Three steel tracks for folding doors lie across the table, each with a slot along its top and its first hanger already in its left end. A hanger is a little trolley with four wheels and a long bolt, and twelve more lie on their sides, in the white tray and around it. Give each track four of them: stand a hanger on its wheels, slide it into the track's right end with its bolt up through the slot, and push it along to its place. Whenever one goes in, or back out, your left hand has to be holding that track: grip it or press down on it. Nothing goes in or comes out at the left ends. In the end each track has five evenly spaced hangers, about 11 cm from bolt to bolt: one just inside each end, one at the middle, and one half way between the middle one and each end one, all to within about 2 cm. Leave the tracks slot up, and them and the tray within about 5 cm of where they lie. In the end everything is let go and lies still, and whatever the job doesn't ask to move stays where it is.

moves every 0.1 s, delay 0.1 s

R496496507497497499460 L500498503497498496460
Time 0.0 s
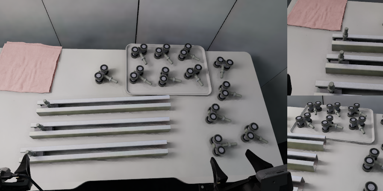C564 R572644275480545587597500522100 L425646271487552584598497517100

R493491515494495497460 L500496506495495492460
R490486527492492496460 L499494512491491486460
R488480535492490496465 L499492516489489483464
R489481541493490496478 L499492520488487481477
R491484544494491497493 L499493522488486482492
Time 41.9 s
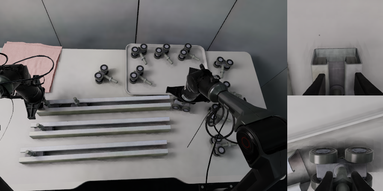C564 R557694338504599514598499478018 L418700330500600499490501600030

L500514495497500500500
L500514494497500499500
R497501500500501501508 L500514494497501499500
R495501500500503502500 L500514494497501500500
R492502500500504502500 L499514494497501500500
R490502500500503502500 L499514494497500500500
R488502499 L500514494497501500500
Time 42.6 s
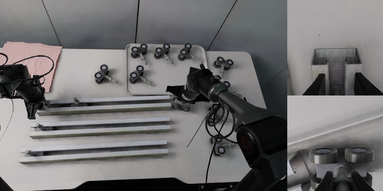C564 R556693338504599514597500475018 L418700330500600499490501600030

R488503498 L500514494497501500500
R488503497499492500500 L500514494497501499500
R489504497499483500500 L500514495497501499500
R490504498499480500500 L500514494497500500500
R489504500499480500500 L499514494497501500500
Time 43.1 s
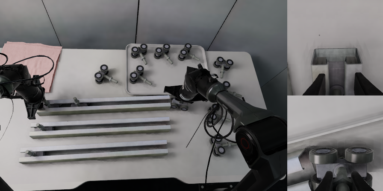C564 R554693338502599514599500486018 L418700330500600499490501600030

R488504501499484500500 L499514494497501500500
R487504501499487500500 L500514494497501500500
R487504500499491501500 L500514494497500500500
R486504500499493501500 L500514495497500499500
R485504500499493501500 L500514494497501499500
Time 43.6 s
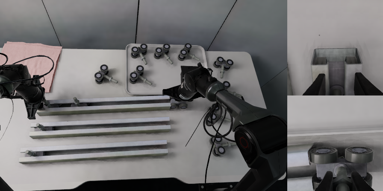C564 R552693339501599515600499502018 L418700330500600499490501600030

R483504500499493501500 L500514494497501500500
R484503500499495502500 L499514494497501500500
R484503501499496502500 L499514494497500500500
R482502501500497502500 L500514494497501500500
R482501502500497502500 L500514494497501500500
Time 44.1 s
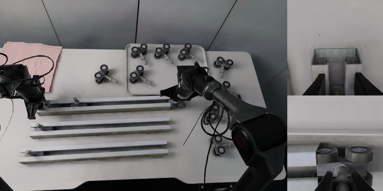C564 R550694340501599513600498508018 L418700330500600499490501600030

R481501501500497502500 L500514494497501499500
R482500501 L500514494497501499500
R484500500 L500514494497500500500
R484500500 L499514494497501500500
R484500500 L499514494497501500500
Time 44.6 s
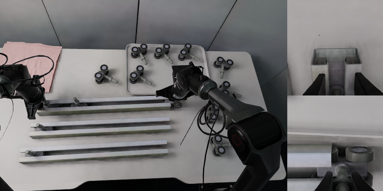C564 R546694340500599513599499511018 L418700330500600499490501600030

R485500500 L500514494497501500500
R485501500 L500514494497500500500
R484501500 L500514494497500499500
R485500500 L500514494497501499500
R485500500501501501500 L500514494497501500500
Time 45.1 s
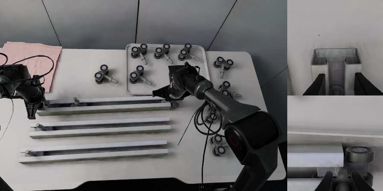C564 R542694339500599513599499511018 L418700330500600499490500600030

R485501499 L499514494497501500500
R485501499 L499514494497500500500
R488501500 L500514494497501500500
R492501501 L500514494497501500500
R494501501 L500514494497501499500
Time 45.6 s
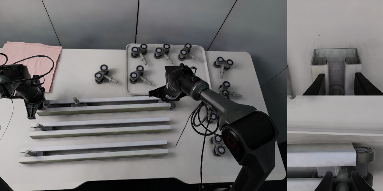C564 R539694339500599513600499509018 L418700330500600499490500600030

R495501501 L500514494497501499500
R495501501 L500514494497500500500
R495501500 L499514494496501500500
R497501500 L499514494497501500500
R497501500 L500514494497501500500
R498500501 L500514494497500500500
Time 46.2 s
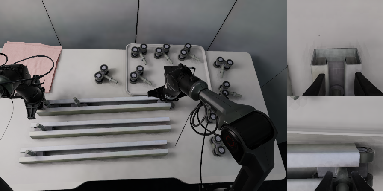C564 R538694339499599513600499510018 L418700330500600499490500600030

L500514494497501499500
L500514494497501499500
L500514494496501500500
R494500500501500501514 L499514494496501500500
R488500500 L499514494497500500500
R476501497502500500496 L500514494497501500500
